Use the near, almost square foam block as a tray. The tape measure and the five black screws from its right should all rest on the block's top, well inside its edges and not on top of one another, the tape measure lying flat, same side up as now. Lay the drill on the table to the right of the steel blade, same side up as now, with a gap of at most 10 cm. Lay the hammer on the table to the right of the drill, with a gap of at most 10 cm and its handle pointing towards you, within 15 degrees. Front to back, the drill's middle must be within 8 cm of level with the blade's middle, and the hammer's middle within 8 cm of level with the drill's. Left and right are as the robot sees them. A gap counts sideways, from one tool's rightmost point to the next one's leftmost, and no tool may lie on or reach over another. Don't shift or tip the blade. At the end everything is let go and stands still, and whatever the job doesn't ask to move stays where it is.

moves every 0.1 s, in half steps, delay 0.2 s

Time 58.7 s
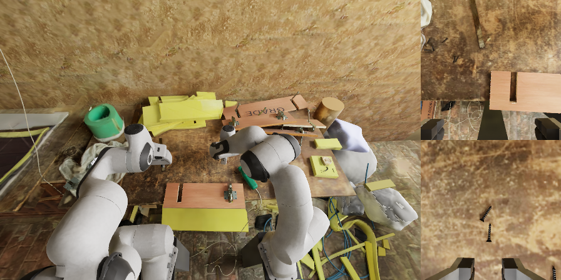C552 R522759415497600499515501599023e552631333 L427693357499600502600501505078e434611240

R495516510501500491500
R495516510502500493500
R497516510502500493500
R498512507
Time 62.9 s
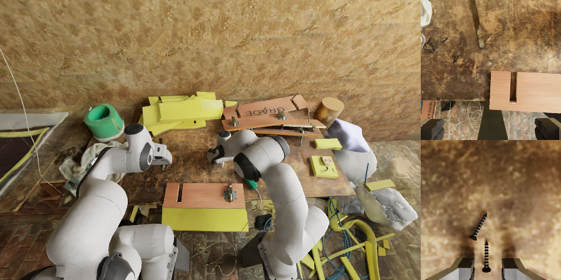C552 R520771416500600500522500598023e547639337 L427693357499600502600501505078e434611240

R501498497
R499498496
R499496496
R501496497
R501500497
R501502497
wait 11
R502502499
hold
hold
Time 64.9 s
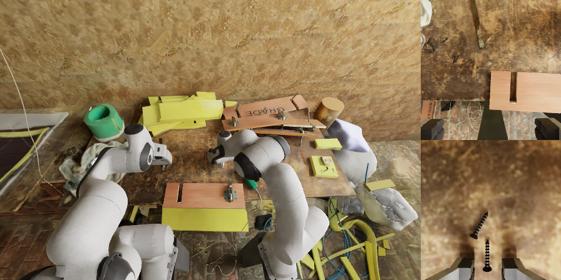C552 R520771415500600499521501598022e547639337 L427693357499600502600501505078e434611240

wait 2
R501502502500498500495
R500502500500498500495
R500502500500500500495
R500502500500500500495
R500500500500500500495
R498500501500500500495
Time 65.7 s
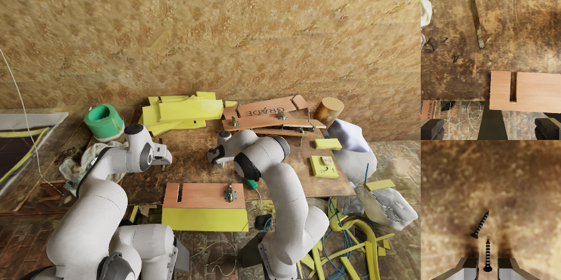C552 R520771415500600499521501598008e547639337 L427693357499600502600501505078e434611240

R498500501500500500495
R498500501500500500495
R498500501500500500495
R498500501500500500495
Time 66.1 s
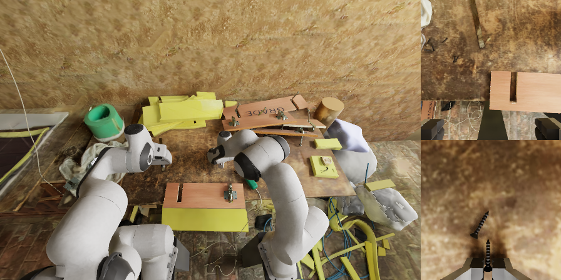C552 R520771415500600499521501598007e548639337 L427693357499600502600501505078e434611240

R498480501500500500508
R500460500
R500460500
R500462500
R503468497
R504474494
R505478492
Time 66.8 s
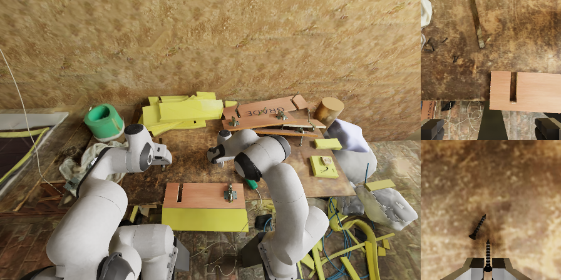C552 R519769416499600501521500598007e548638337 L427693357499600502600501505078e434611240

R505478492
R505480492
R506484493
R506490493
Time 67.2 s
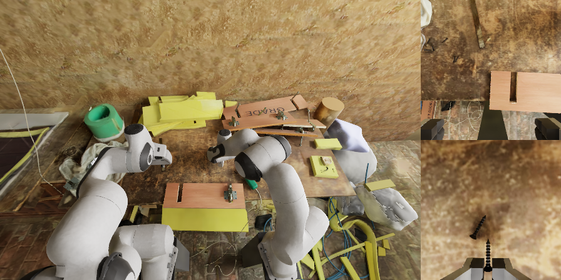C552 R519767416499600499521501598007e548637336 L427693357499600502600501505078e434611240

R505498496
R503502497
R499504498
hold
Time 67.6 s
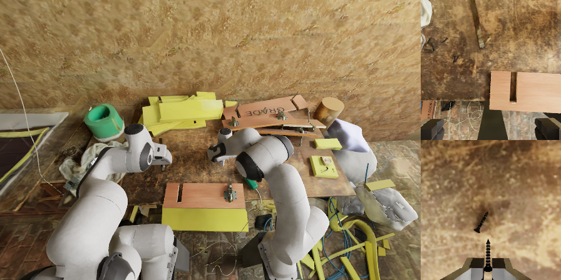C552 R520766415499600499521501598007e549636335 L427693357499600502600501505078e434611240

R499502503
R500502504
R500502504
R500502504
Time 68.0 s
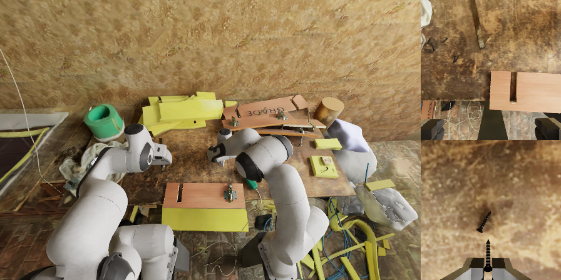C552 R520766415500600499520501598007e549636335 L427693357499600502600501505078e434611240

R500502504
R499502503
R499502503
R520486501502506499500
R542470499502508499500
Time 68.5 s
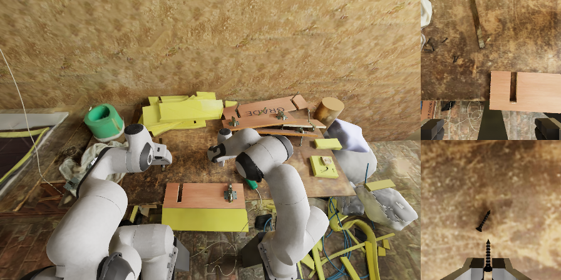C552 R520766415500600499521501598007e549635335 L427693357499600502600501505078e434611240

R564454494500514500500
R579442487501518502500
R584438478499522503500
R586440473499522503500
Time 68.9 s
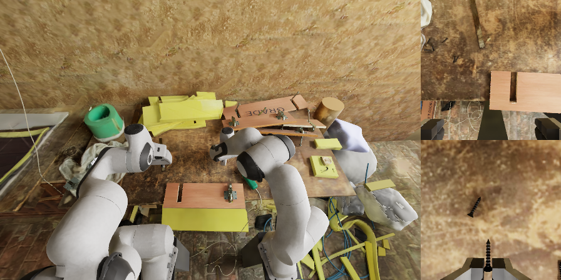C552 R528763417502600500526499596007e551633334 L427693357499600502600501505078e434611240

R588448468497524503500
R588454468498524505500
R590462467498524505500
R588466468498524505500
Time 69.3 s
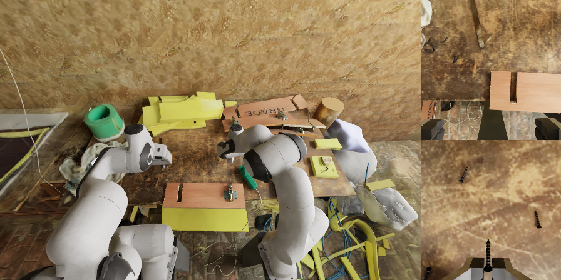C552 R543755415503600501539498592007e557626329 L427693357499600502600501505078e434611240

R589470470498524505500
R587474471498524505500
R587478471498524507500
R588480472500524506500
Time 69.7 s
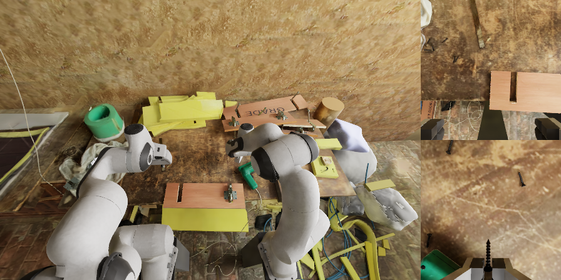C552 R555752412503600500548499588007e562622327 L427693357499600502600501505078e434611240

R588484472500524506500
R587486475500526506500
R585490476503526507500
R585492476503526507500
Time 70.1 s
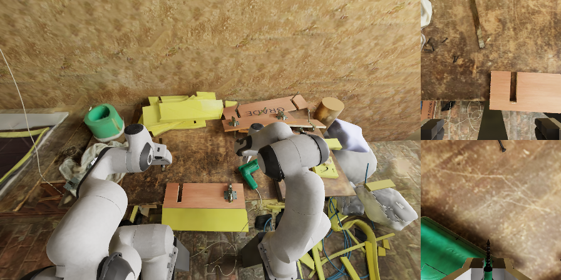C552 R570750409504600498558499582007e567619325 L427693357499600502600501505078e434611240

R585492476503526507500
R586492478503524507500
R585492480505524507500
R585492480505524507500
